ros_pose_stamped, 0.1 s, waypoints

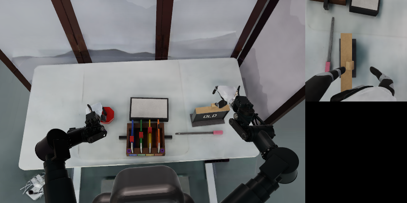R 528 -325 203, 4 35 -94, 99 11 8, 46, tips -32 124 186, -37 184 193, -34 130 137, -57 132 135, -75 133 133. L 518 208 45, 12 -45 -88, 96 27 0, 22, tips 48 129 182, 53 167 189, 48 129 136, 70 131 131, 89 132 128. Camera 1 -12 1275, 43 -2 -90, -1 -100 2
right_pose: {position: {x: 0.5277, y: -0.3249, z: 0.2027}, orientation: {x: -0.650, y: -0.738, z: -0.148, w: 0.103}}
right_gripper: {position: 0.0459}
right_thumb: {thumb_x: -0.0323, thumb_y: 0.1240, thumb_z: 0.1862}
right_index: {index_x: -0.0374, index_y: 0.1838, index_z: 0.1931}
right_middle: {middle_x: -0.0343, middle_y: 0.1302, middle_z: 0.1371}
right_ring: {ring_x: -0.0570, ring_y: 0.1324, ring_z: 0.1352}
right_little: {little_x: -0.0754, little_y: 0.1326, little_z: 0.1333}
left_pose: {position: {x: 0.5181, y: 0.2084, z: 0.0452}, orientation: {x: 0.588, y: 0.772, z: -0.148, w: 0.191}}
left_gripper: {position: 0.0220}
left_thumb: {thumb_x: 0.0476, thumb_y: 0.1288, thumb_z: 0.1816}
left_index: {index_x: 0.0534, index_y: 0.1674, index_z: 0.1890}
left_middle: {middle_x: 0.0480, middle_y: 0.1292, middle_z: 0.1357}
left_ring: {ring_x: 0.0696, ring_y: 0.1305, ring_z: 0.1311}
left_little: {little_x: 0.0887, little_y: 0.1323, little_z: 0.1283}

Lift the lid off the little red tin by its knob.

right_pose: {position: {x: 0.5276, y: -0.3248, z: 0.2028}, orientation: {x: -0.650, y: -0.738, z: -0.148, w: 0.103}}
right_gripper: {position: 0.0504}
right_thumb: {thumb_x: -0.0319, thumb_y: 0.1254, thumb_z: 0.1858}
right_index: {index_x: -0.0371, index_y: 0.1820, index_z: 0.1930}
left_pose: {position: {x: 0.5184, y: 0.2079, z: 0.0458}, orientation: {x: 0.589, y: 0.770, z: -0.149, w: 0.193}}
left_gripper: {position: 0.0025}
left_thumb: {thumb_x: 0.0469, thumb_y: 0.1306, thumb_z: 0.1807}
left_index: {index_x: 0.0528, index_y: 0.1646, index_z: 0.1882}
left_little: {little_x: 0.0887, little_y: 0.1323, little_z: 0.1282}
